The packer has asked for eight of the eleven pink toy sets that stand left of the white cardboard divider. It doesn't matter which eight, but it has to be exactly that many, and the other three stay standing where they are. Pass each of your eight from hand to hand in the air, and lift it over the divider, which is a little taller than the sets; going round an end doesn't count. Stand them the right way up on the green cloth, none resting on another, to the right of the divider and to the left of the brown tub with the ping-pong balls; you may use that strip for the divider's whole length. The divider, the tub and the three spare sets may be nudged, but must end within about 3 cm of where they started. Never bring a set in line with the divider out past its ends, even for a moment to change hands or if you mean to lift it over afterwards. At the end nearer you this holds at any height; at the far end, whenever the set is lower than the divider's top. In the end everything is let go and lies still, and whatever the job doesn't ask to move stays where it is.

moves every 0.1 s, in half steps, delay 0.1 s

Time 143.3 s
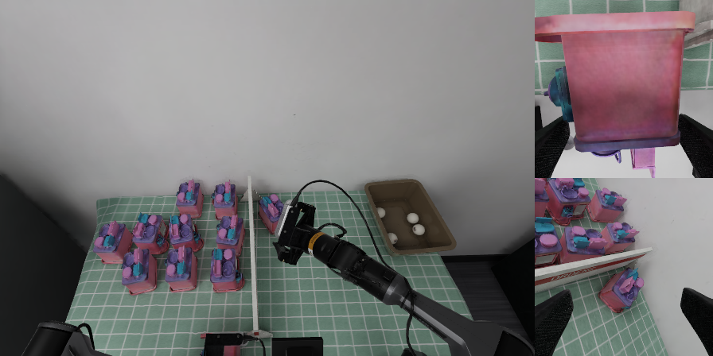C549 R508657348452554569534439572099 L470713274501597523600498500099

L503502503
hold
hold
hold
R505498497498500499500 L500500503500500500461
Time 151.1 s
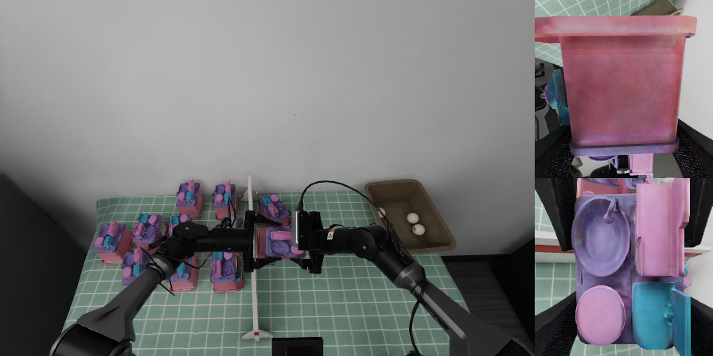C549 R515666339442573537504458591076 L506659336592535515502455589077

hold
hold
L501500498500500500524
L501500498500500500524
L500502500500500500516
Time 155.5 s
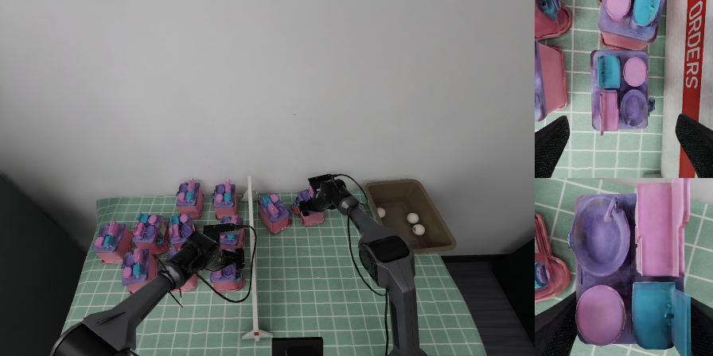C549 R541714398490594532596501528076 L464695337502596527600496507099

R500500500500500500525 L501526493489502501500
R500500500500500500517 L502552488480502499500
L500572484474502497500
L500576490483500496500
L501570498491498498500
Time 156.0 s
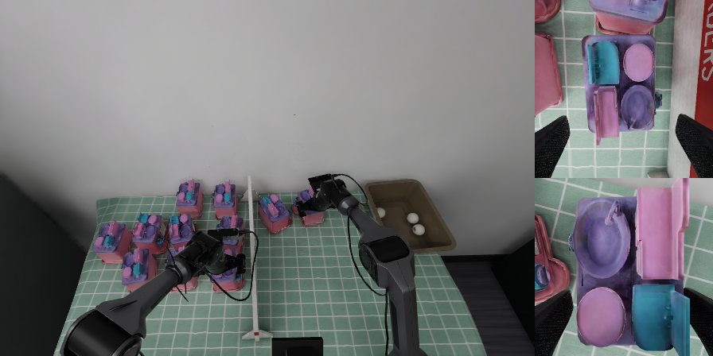C549 R541714399490594533596501528099 L465704335501599516600498505099

L502552504
L501536506
L499520504
L499508504
hold
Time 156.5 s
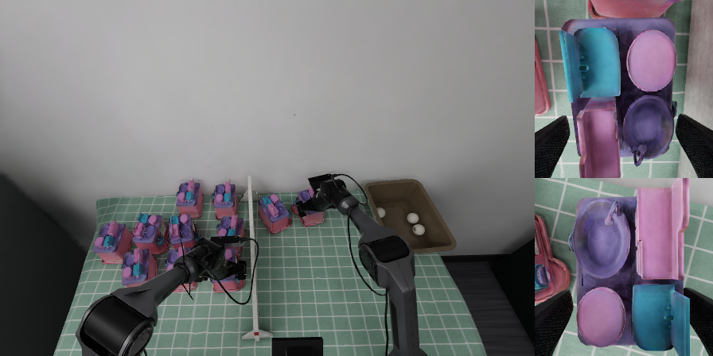C549 R541714399490594533596501528099 L465713335501599514600498504099

hold
hold
R502484494 L500500500500496497461
R503468490 L500500500500498497461
R505430478 L500500500500498497476
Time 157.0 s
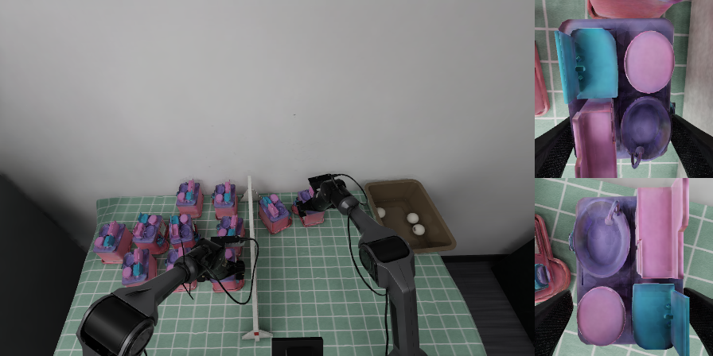C549 R541713398490594532596501528099 L465713335503599515600497505077

R505400468500496500500 L497504497497500500484
R487382446504472501500 L497488497497500500484
R470376426506448502500 L497472497499500502484
R446388407512422504500 L493436489500506500490
R429406394512408507500 L494400485503512500490
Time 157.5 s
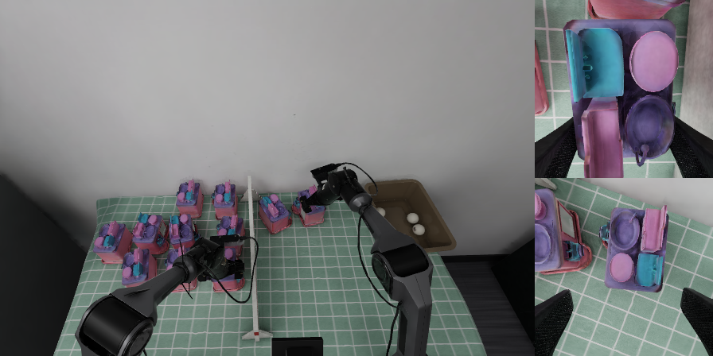C549 R539689388483593534588499548099 L464711334502599513600497505077

R420418389521400509500 L489360486518534497490
R416420388527398511500 L487338487531550494490
R416420388537400512500 L495340503545570498490
R416418388543400514500 L506350518553582502490
R416416388551404516500 L532372531558596511490
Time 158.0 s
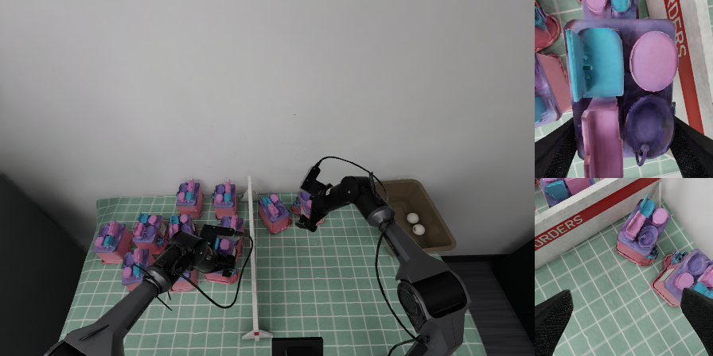C549 R524672365454584528536489592099 L462685333511595528595498470077

R418414392556408520500 L552388534559606517490
R426422404556420520500 L571406537561610524490
R434430416555432521500 L585414538562612525490
R450448438543452517500 L586424534559600525490
R463460457533466514500 L580434532555590524490
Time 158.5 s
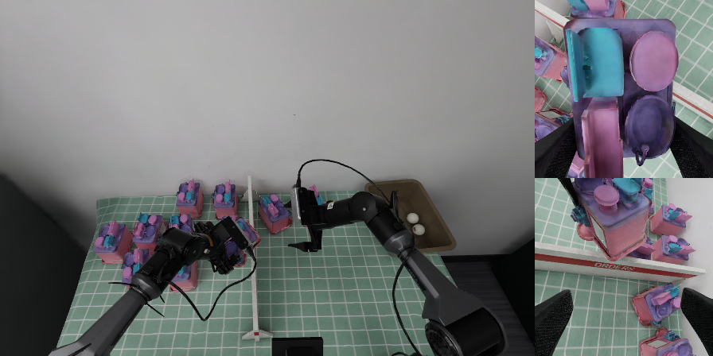C549 R511657346430567524487455588099 L473671340526585546547530417077

R479476478517482511500 L564450526542566518490
R489488491508492506500 L549460519531546512490
R493494497 L532466511520526504490
R494496501 L522468508514512499490
R494496501 L516470505509506495490
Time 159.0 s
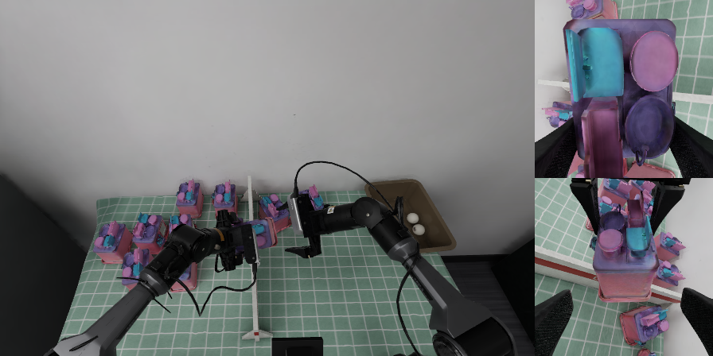C549 R509655343427564523481449584099 L481668343532581549515547413077

R494496501 L516472505508502494490
R496496499 L513472506508502494490
L513472506508502494490
L510478503507502495490
L507484501505502497490
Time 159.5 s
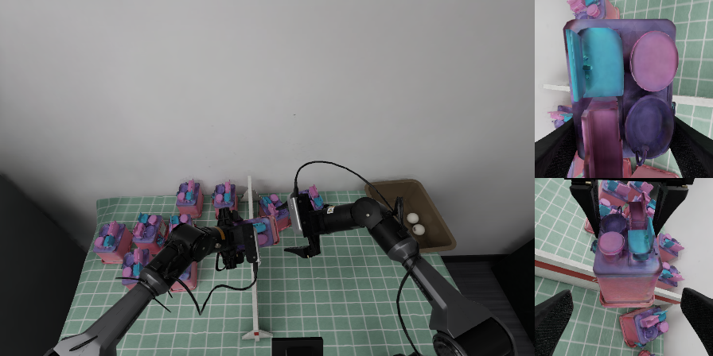C549 R508654343426563523482449584099 L482666344534579551515549414077

L503492500
L501494498
L500494500
L498496499
L498496499
hold
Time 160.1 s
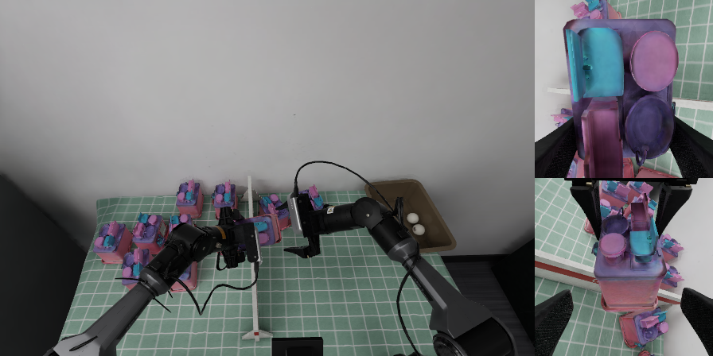C549 R508654343426563523482448584099 L483665344535578551515550414077

hold
hold
R491508505500500503500
R484514510
R468528518502498504500
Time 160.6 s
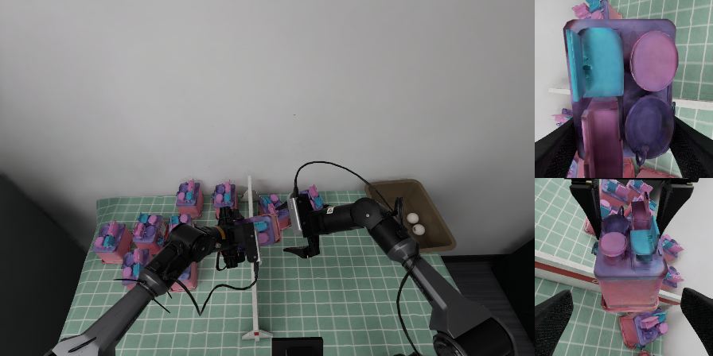C549 R507654343425562523483447583099 L483665344535578552515550415077

R457542524502496507500
R453548526501496506500
R453548526
R462536521500500503500
R473528517
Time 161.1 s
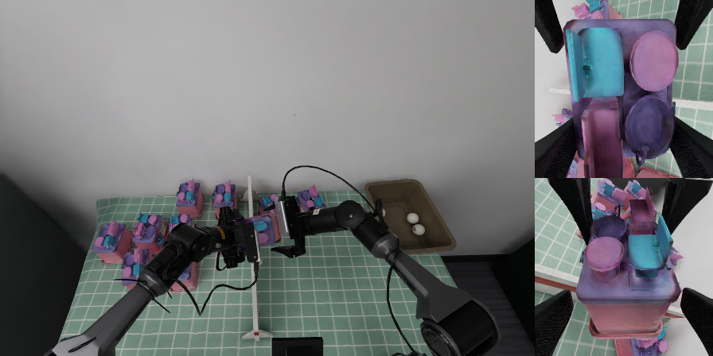C549 R498662347422558523483445582099 L483665344535578552515550415077

R486518511
R492514506
R497510503
R497510503
R497510503
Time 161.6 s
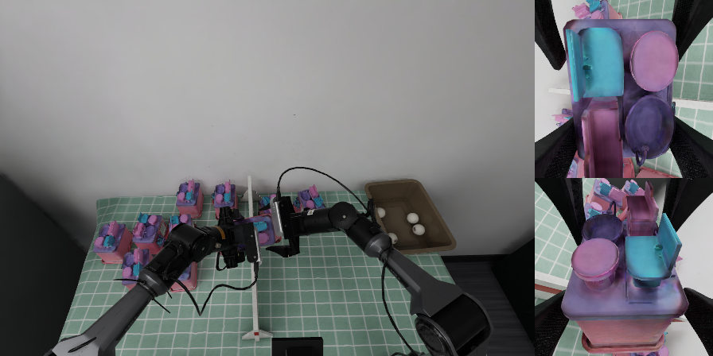C549 R497663348422557524484444581099 L483665344535578552515550415077

R499510502
R499508502
R499506502
hold
hold
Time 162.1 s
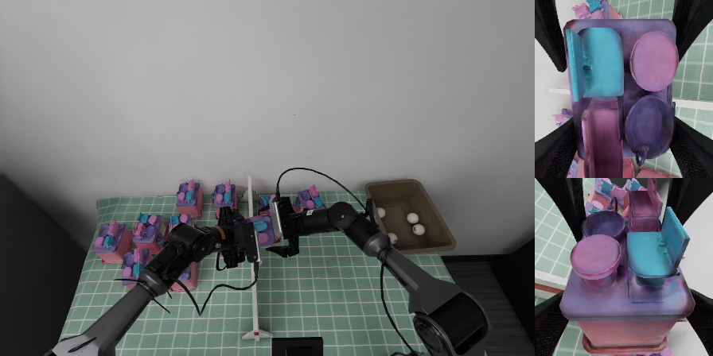C549 R497664348422558523483445582099 L483665344535578552515550415077

hold
hold
R500498500500500500461
R500498500500500500461
R500498500500500500475
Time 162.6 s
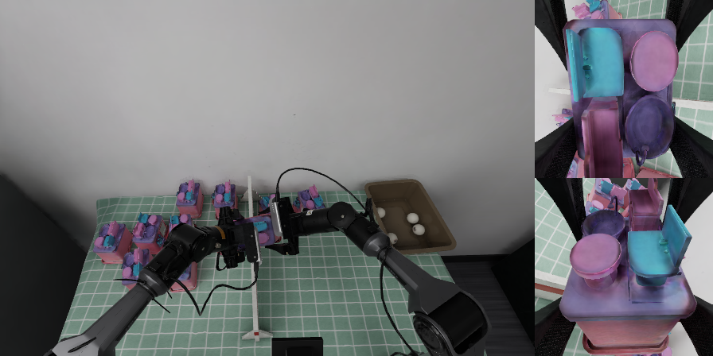C549 R496664348422558523483446582080 L483665344535578552515550415077

R502498501500500500486
R502498501500500500486
R502498501500500500486
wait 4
L501502498500500500524
L501502498500500500524
L501502498500500500517
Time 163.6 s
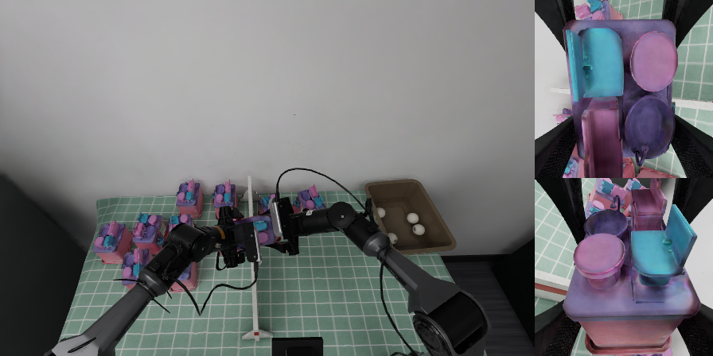C549 R496665348422559522483446582075 L483664344535578552515550415098

hold
R498494499 L500504500
R498496499 L499504502
R500496500 L499504502
R517494501 L495492491
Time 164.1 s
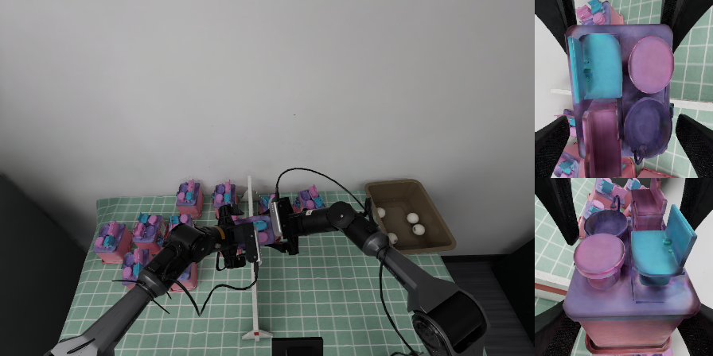C549 R496665349422558523483446582075 L483664344535578552515551415099

R531490500 L490480481
R559490510497510497490 L483456463
R580488516494520495490 L478436448
R601500538487546497490 L462442448493494502500
R613514558479570501490 L450458457490488502500
R621524576477590509490 L421498474483472499500
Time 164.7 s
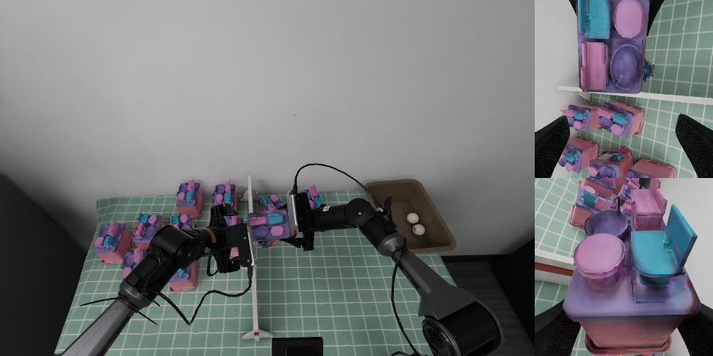C549 R510663352427561530495451587075 L480654336536577552517550415099

R627526591480602515490 L396524488478458495500
R631524596484606523490 L375554499475442490500
R634522596490606528490 L367576502472434487500
R638522594498604534490 L361586503473426483500
R640520591504602537490 L361584506475424480500
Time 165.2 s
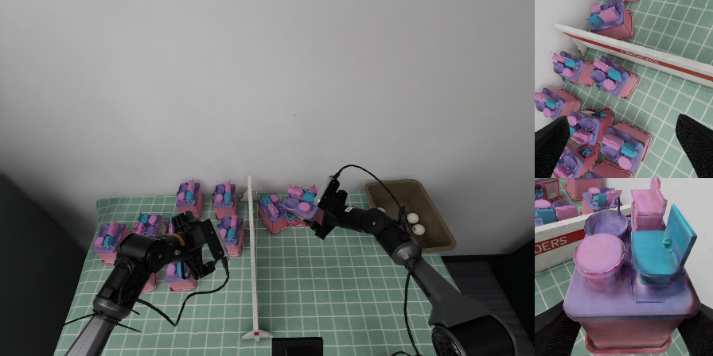C549 R534670369453562563558468575075 L457661335522583552548537420099

R643522588511598540490 L363582507482420478500
R644526589516596541490 L364580505485420477500
R633538577518582535490 L364580503489418476500
R592528552515554525490 L409552501495444483500
R584532545517546524490 L408556500495444483500
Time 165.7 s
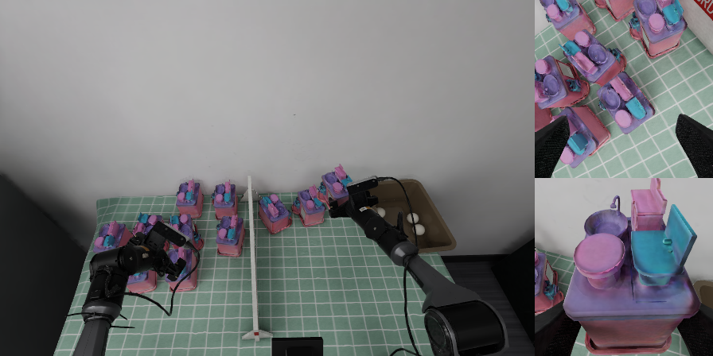C549 R560677386487551585597488522075 L429676335505586550588519457099

R570554541516532515490 L393566498496436479500
R566576543514528511490 L369580494497420475500
R542604534508516509490 L375574491499424476500
R520618526503504505490 L390566490501432480500
R502612517503496503490 L418550490501450486500
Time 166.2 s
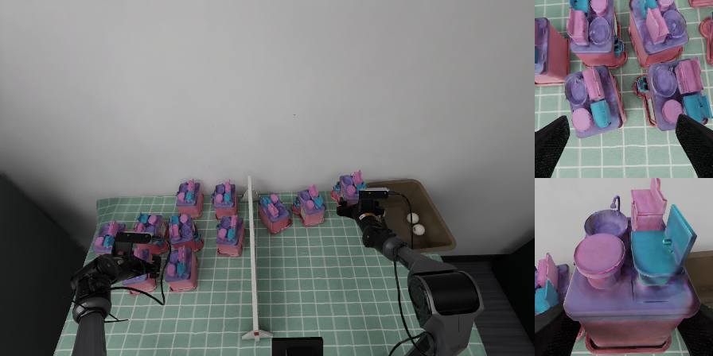C549 R572697394500548588600500499075 L404690334492587549600505507099

R491602511504492501490 L441538490502464488500
R492578506506494499490 L468524492499480492500
R496560505508496499490 L485516496498490493500
R500538503508498499490 L495514496497494495500
R500524503508498499490 L498512496
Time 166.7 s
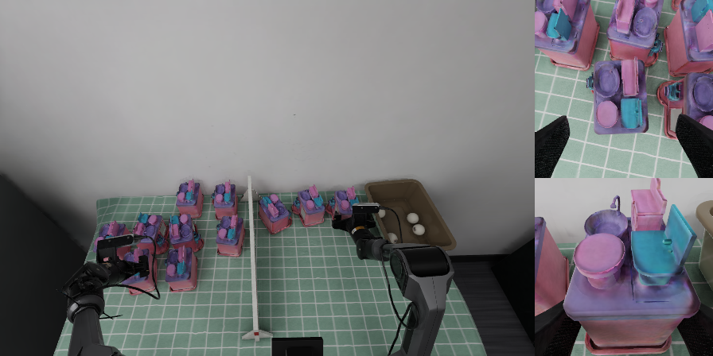C549 R571715394498550587600501501075 L398693334488586549598501521099

R500508503508498499490 L495510496
R500502500507498498490 L495510496
L498510496
L500506497
L500504497
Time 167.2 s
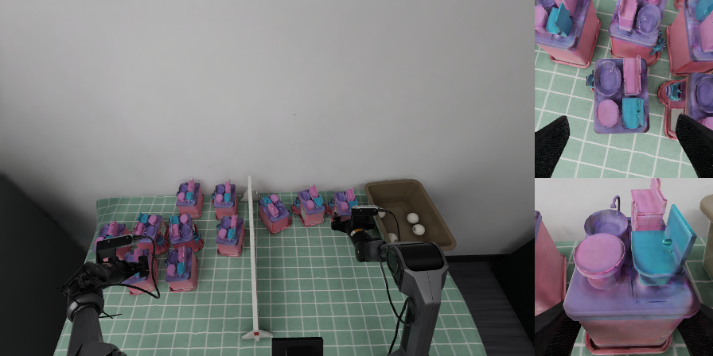C549 R571717395498548588600501502075 L398694334488587548597500523099

hold
hold
hold
hold
hold
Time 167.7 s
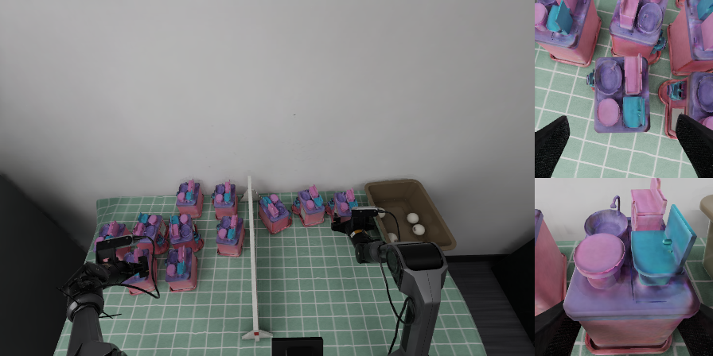C549 R571717395498547588600501502075 L397695333488587548597500523099

hold
hold
R500498500500500500526 L500510500496502499500
R500498500500500500526 L500520500493500499500
R500498500500500500518 L500540500486500499500
L497554500480500499500
